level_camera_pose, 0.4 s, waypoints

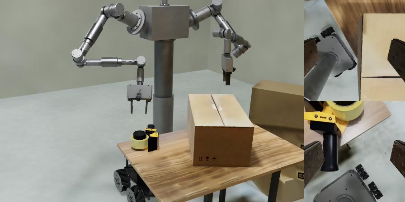R -78 688 1700, -4 90 -43, -99 1 11, 78. L 467 537 1834, 6 100 0, -5 0 -100, 78. Base. Camera 844, 0 34 94, 100 0 0
R480672675496590457401501511078 L617634709506600500495500400078 B500500500

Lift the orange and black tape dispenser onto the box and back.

B517510501
